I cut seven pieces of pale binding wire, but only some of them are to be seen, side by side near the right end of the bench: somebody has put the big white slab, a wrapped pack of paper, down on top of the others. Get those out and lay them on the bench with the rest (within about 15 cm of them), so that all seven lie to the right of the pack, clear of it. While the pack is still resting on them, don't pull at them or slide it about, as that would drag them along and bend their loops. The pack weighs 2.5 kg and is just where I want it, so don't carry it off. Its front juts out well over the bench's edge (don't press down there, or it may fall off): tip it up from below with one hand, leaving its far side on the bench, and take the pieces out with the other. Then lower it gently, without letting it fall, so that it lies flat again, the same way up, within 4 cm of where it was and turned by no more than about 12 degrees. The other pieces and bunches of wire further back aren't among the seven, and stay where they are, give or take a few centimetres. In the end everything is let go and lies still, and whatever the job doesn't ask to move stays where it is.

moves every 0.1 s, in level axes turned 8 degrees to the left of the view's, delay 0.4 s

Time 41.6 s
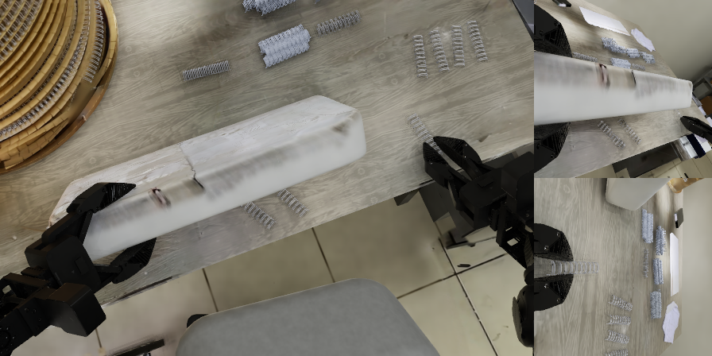C551 R586609315474548584596500529016e588587180 L466579295563553557517562423072e387541180

R519513511500503500490
R506514504
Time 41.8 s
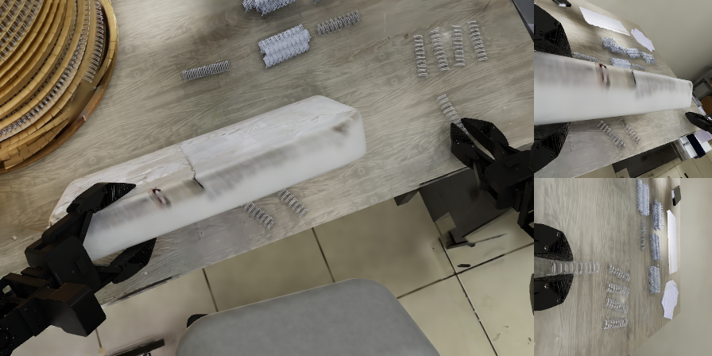C551 R599609322481548586598500521016e591588186 L466579295563553557517562423072e387541180

R499509501501500500514
R499505500500500500513
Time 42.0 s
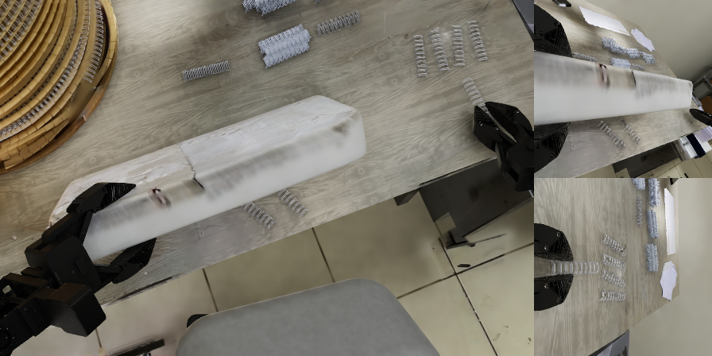C551 R607610326485547587599500517016e593588190 L466579295563553557517562423072e387541180

R499500500500500500511
hold
